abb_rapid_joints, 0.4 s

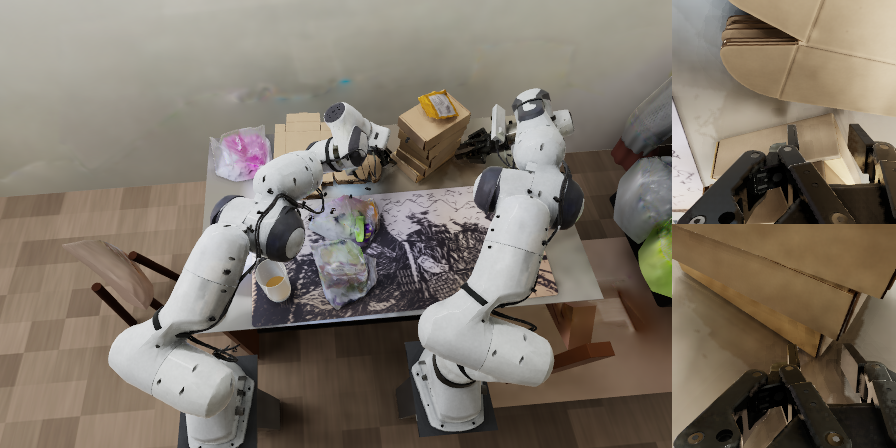R joints -25 65 -10 -63 60 99 48, 695 -490 22, 22 77 -61, 96 -28 -1, 38. L joints -29 69 -12 -56 -25 145 63, 681 -248 35, 12 -55 -83, 98 21 0, 44. Camera -137 -19 1165, 46 -2 -89, -8 -100 -2
T_ROB_R: MoveAbsJ [-24.7,65.1,-9.7,-63.3,60.1,98.7,47.6], vmax, fine, tool0;
T_ROB_R: g_MoveTo 38.3;
T_ROB_L: MoveAbsJ [-29.1,68.7,-11.5,-55.6,-25.1,145.1,63.0], vmax, fine, tool0;
T_ROB_L: g_MoveTo 44.0;

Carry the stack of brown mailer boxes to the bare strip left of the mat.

T_ROB_R: MoveAbsJ [-23.5,63.1,-9.0,-67.1,60.8,101.0,46.7], vmax, fine, tool0;
T_ROB_R: g_MoveTo 38.1;
T_ROB_L: MoveAbsJ [-30.8,73.0,-10.9,-48.7,-24.0,143.1,60.8], vmax, fine, tool0;
T_ROB_L: g_MoveTo 44.1;
